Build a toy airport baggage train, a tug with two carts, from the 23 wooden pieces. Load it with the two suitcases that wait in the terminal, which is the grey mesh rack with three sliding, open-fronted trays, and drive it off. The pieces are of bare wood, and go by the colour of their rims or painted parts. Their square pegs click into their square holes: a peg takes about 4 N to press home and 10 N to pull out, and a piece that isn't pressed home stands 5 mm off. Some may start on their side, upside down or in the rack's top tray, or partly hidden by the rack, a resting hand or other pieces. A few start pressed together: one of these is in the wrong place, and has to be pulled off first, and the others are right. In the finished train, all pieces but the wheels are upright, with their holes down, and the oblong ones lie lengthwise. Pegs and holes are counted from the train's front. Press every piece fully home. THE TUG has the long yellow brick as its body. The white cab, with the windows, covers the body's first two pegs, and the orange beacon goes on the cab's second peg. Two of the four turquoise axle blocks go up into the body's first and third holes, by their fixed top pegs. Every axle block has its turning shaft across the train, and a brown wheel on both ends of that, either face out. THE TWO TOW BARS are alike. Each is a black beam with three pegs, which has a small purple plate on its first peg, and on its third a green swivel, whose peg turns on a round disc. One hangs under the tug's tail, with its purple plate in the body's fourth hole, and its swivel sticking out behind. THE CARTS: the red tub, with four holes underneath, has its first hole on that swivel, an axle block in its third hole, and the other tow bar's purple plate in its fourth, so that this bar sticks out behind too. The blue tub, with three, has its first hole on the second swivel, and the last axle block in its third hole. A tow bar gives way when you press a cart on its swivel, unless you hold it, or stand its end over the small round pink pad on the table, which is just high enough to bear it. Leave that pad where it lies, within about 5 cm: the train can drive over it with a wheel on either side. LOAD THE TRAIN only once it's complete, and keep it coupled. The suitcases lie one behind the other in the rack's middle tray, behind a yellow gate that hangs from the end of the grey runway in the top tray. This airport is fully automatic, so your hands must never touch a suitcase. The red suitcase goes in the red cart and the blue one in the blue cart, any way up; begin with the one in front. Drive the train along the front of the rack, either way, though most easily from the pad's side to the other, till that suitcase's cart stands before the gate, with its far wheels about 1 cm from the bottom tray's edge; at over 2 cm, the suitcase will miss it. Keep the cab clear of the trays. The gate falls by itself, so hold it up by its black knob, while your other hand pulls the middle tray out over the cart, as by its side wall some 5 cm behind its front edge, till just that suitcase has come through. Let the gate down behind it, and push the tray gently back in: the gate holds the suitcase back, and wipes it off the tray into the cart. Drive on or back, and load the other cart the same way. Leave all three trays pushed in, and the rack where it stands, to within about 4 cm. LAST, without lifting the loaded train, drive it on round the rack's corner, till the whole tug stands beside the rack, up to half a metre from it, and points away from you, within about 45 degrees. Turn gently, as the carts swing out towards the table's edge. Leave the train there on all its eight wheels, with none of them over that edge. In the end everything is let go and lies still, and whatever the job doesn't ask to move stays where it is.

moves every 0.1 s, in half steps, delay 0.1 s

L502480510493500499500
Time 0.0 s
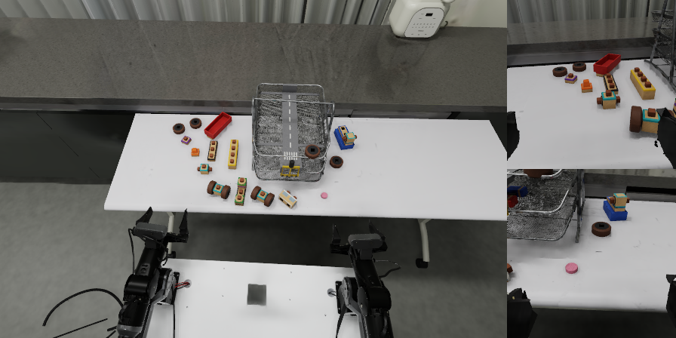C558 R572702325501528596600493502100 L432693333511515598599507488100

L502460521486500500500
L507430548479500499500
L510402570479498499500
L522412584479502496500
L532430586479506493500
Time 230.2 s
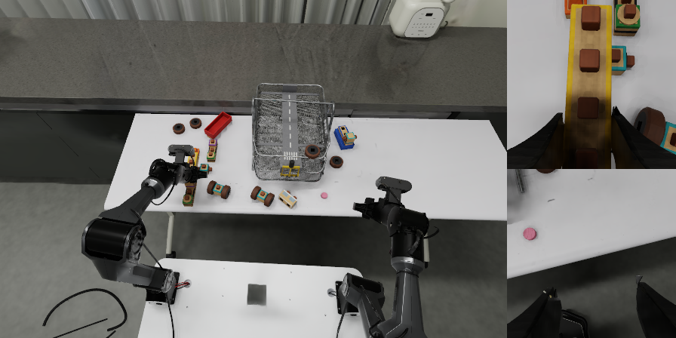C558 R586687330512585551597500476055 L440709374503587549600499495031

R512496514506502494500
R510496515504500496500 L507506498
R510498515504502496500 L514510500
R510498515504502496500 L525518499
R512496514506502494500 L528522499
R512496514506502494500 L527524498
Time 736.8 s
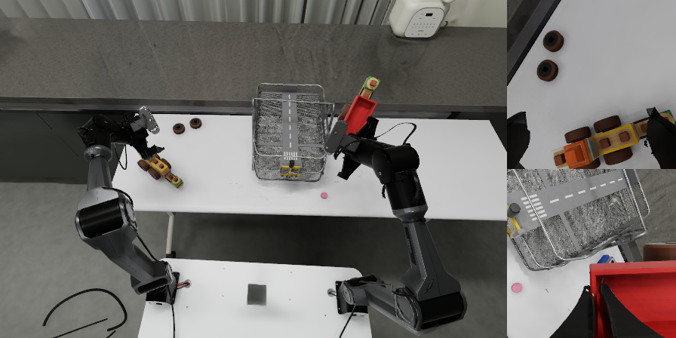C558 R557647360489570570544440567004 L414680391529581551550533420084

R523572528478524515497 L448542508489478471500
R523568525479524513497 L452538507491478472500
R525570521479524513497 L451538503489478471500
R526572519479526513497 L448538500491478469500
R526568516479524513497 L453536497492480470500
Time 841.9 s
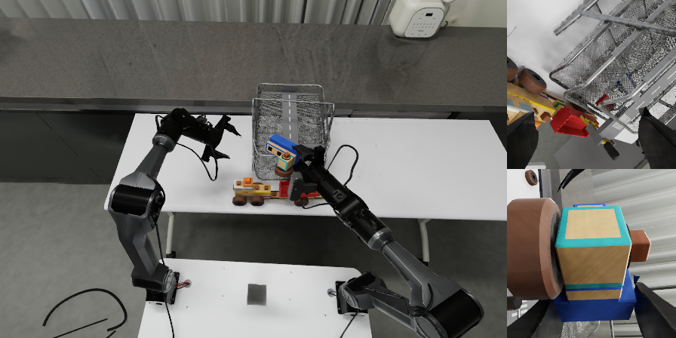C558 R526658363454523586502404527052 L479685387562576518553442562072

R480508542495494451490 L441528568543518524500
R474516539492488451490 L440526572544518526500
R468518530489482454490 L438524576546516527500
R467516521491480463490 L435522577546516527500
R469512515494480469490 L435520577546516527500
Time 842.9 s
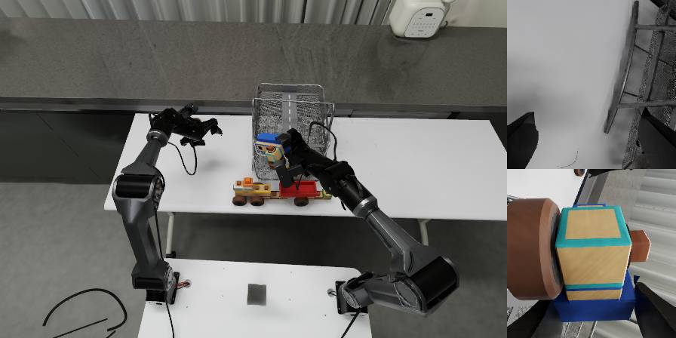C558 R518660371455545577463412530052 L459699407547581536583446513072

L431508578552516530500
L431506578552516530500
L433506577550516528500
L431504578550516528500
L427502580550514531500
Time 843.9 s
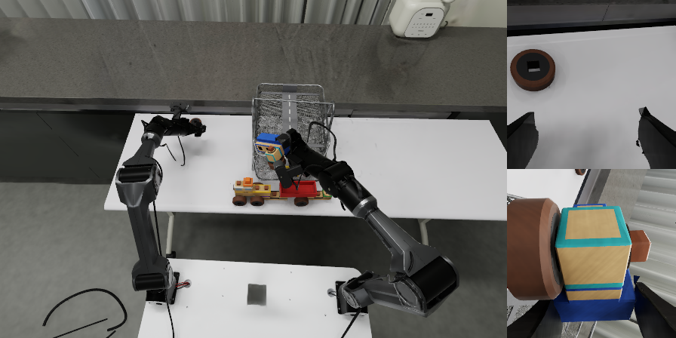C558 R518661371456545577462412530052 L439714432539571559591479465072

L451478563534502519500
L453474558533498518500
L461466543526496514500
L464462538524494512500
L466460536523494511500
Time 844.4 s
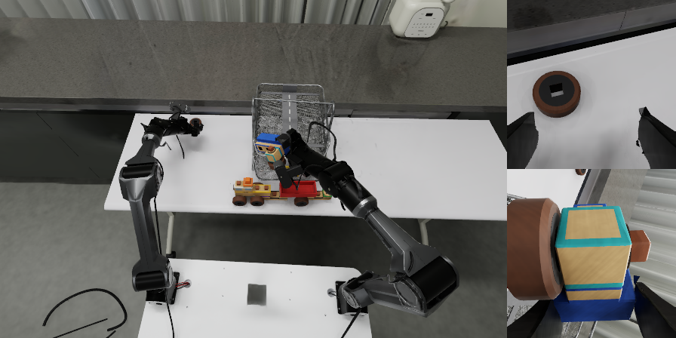C558 R518661371456545577462412530052 L435719440538566565590491457072

L464460535523494511500
L464460535523494511500
L464458532521494509500
L465458533521494509500
L467456532521492509500
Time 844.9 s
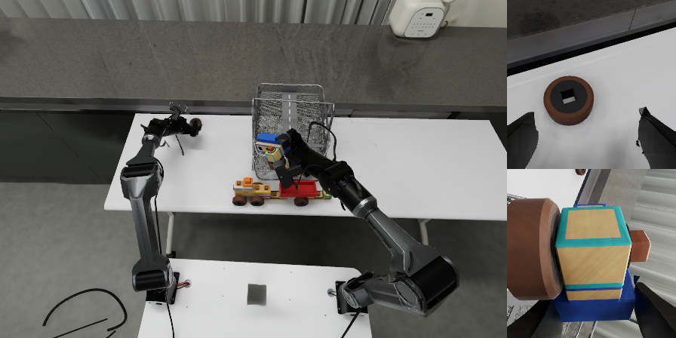C558 R518661371456545577462412530052 L433721443537564567589496454072

L470454526520492508500
L472450523519490507500
L475448520517490505500
L474448519516490504500
L475448518516490504500
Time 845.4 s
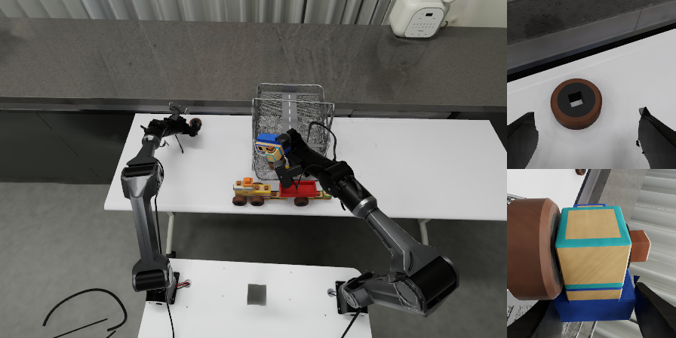C558 R518661371456545577462412530052 L432722445537563568588499453072

L475448518514490505500
L475448518514490505500
L476450516514490505500
L476450516514492505500
L476450516514492505500
L476450516514490505500
L476450516514490505500
L476450516514490505500
L476450516514492505500
L476450516514492505500
L481452515513492504500
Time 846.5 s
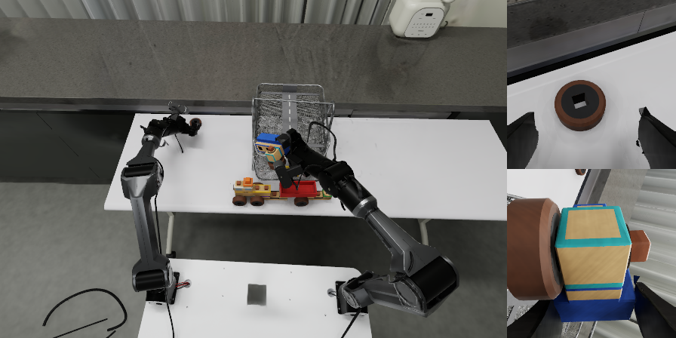C558 R518661371456545577462412530052 L431722445536562569589500454072

L483454512511492503500
L485452513511494503500
L486454512511494503500
L486454512511494503500
L486454512511494503500
L486454512511494503500
L486454512511494503500
L486454512511494503500
L486454512511494503500
L486454512511494503500
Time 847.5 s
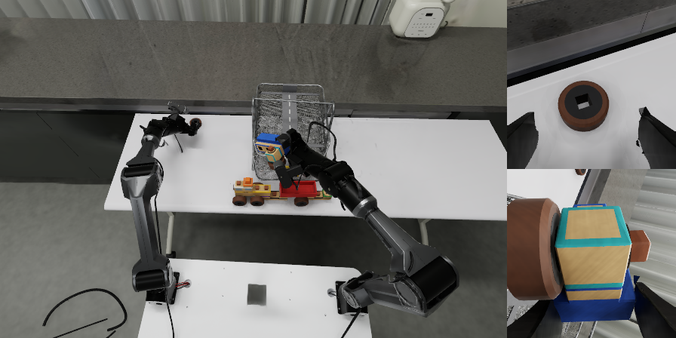C558 R518661371456545577462412530052 L430721445535562570589501455072

L488460510509494503500
L490472507507496501500
L494486503
L496494502
L497496500
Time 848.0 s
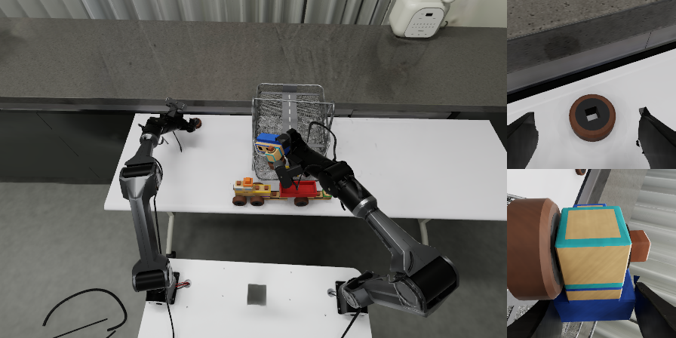C558 R518661371456545577462412530052 L429716447533559573590503457072

L497496500
L497496500
L497498500
L497496500
L504510504499500501500
L509522508497502500500
L513542515494502500500
L515560517492502500500
L516558510492502500500
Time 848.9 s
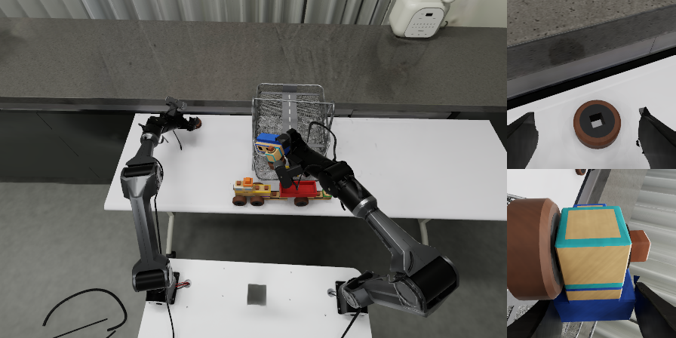C558 R518661371456545577462412530052 L429718449533558574590503457072

L520552508492504500500
L520540511493504502500
L520534514496504502500
L519534509496504502500
L516528504496504502500
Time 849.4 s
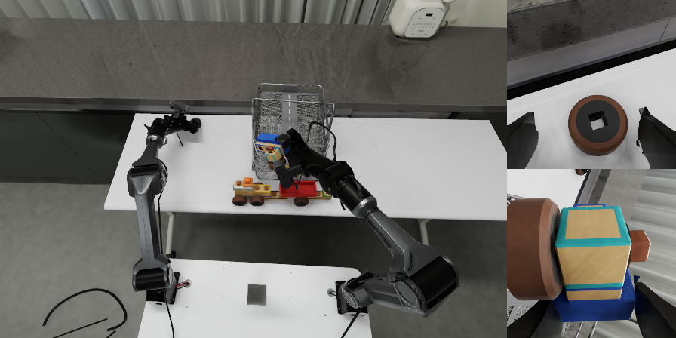C558 R518661371456545577462412530052 L430726453533560573591502458072

L516524504
L516520507
L517518508
L517520508
L516520507
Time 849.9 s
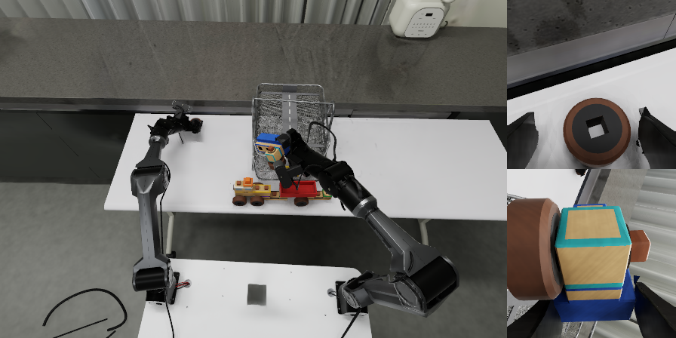C558 R518661371456545577462412530052 L432728454533561572590501457072

L511516503
L510512498
L508508497
L508506497
L507506498
L507508498
L508506497
L508508497
L508508497
L508508497
L508508497
L508508497
L507508498
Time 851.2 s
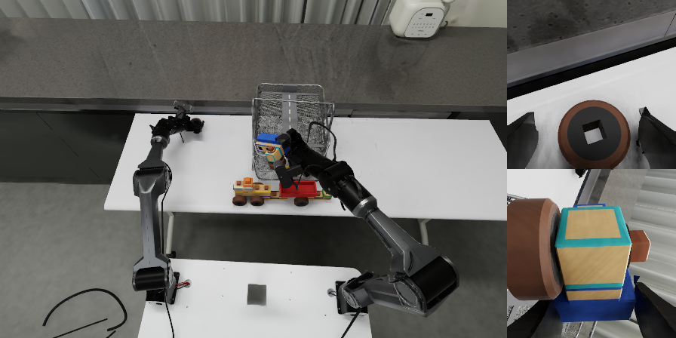C558 R518661371456545577462412530052 L433730455534561572590501457072

L504506498
L501504499
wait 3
L500504500
L500506500
L500506500500500500465
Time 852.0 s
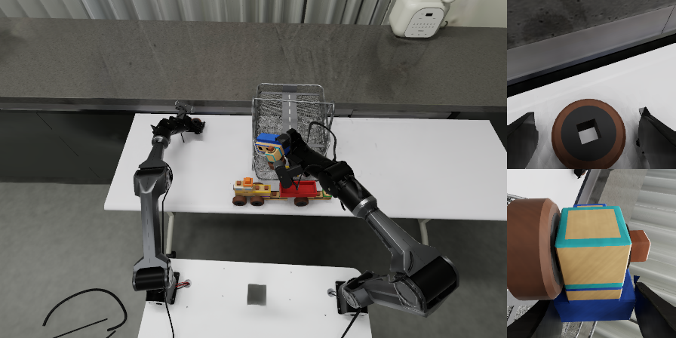C558 R518661371456545577462412530052 L433730455534562571590501456072

L500506500500500500465
L500504500500500500479
L500502500500500500487
L500504500499500499487
L500502500500500500487
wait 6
L500488500
L499476499
L501456496
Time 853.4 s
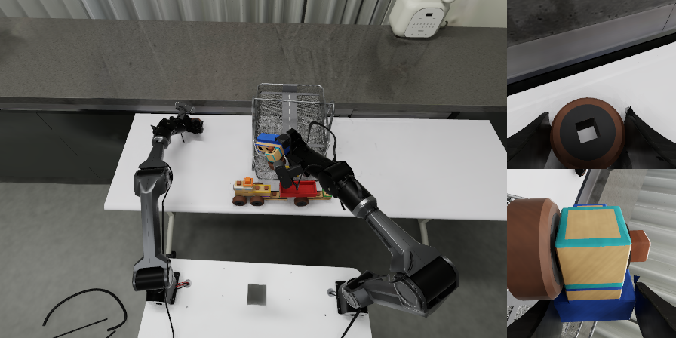C558 R518661371456545577462412530052 L433731455534562571590501456051

L503434494
L518410476500504494490
L532394458500508492490
L544390440498512490490
L552392428500514489490
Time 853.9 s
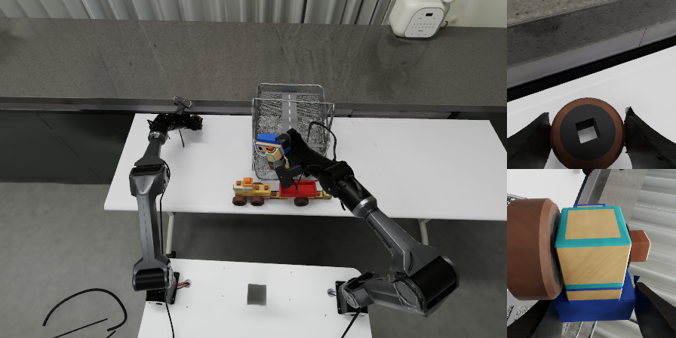C558 R518661371456545577462412530052 L436720450536564568589498454051

L557400419498516487490
L562408415500516486490
L564416412498516484490
L564422409495518485490
L564426409495518485490
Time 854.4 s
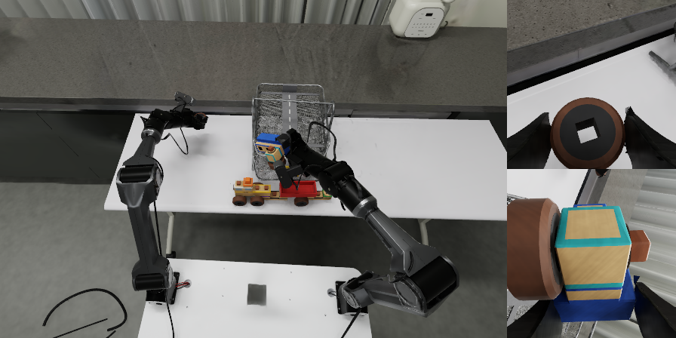C558 R518661371456545577462412530052 L447700433547562563584492446051

L566428408494518483490
L569432408494518483490
L569434408492520482490
L567438406490520482490
L567440406488518480490
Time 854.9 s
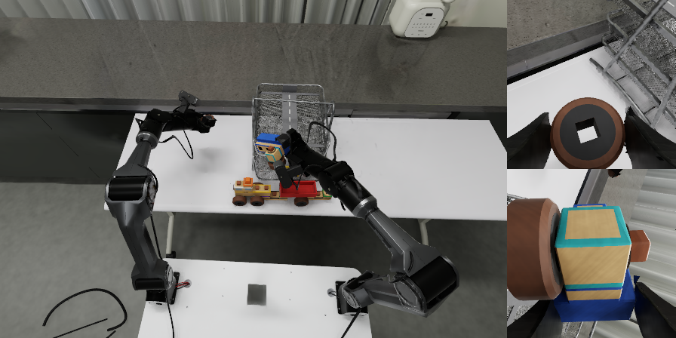C558 R518661371456545577462412530052 L458684415558558556576486436051

L568440405488518480490
L570442406487518479490
L569444408485518481490
L569448408485518481490
L567448409484518479490
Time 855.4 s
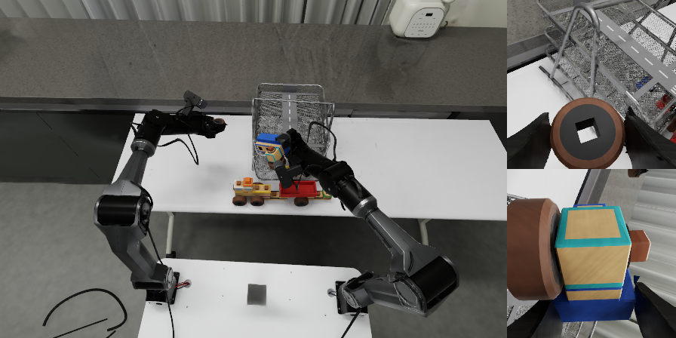C558 R518661371456545577462412530052 L471668396569554548566479428051

L567450409483520481490
L567450412483520481490
L569452413483518481490
L569454413481518482490
L567454415480518481490
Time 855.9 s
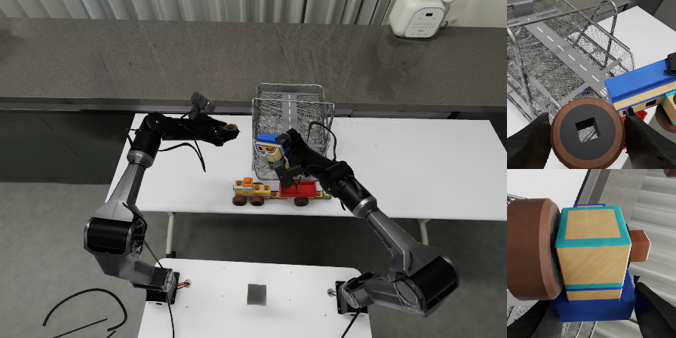C558 R518661371456545577462412530052 L483653376578549538555472421051

L562466426481518482490
L554480441483514483490
L547490456483512486490
L540500469483510489490
L531508488483506492490
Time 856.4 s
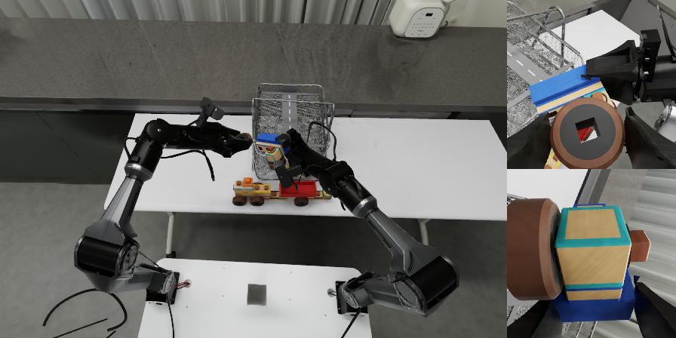C558 R518661371456545577462412530052 L492643360585545528545466417051

L528512494483506492490
L525514497483506492490
L525514497484506490490
L524514498486504492490
L524514498484504493490
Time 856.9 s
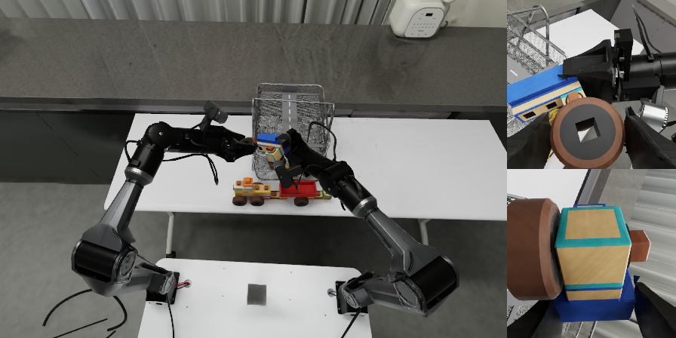C558 R518661371456545577462412530052 L495641355587543525542464416051

L524514501484504493490
L521516504484502493490
L521516507484502493490
L519518512486502495490
L516518518486500495490
